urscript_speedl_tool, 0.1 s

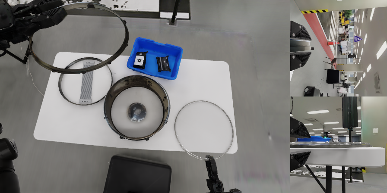R 360 853 -106, -8 0 100, 0 100 0, 27. L -235 303 344, 90 2 43, 43 3 -90, 24. Camera 861, 0 96 28, 100 0 0

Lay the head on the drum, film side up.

speedl(in_tool([-0.001, 0.002, 0.005, -0.02, -0.03, -0.03]), a=5) # right
rq_move(255) # right
speedl(in_tool([0.000, 0.000, 0.000, 0.00, 0.00, 0.00]), a=5) # left
rq_move(255) # left
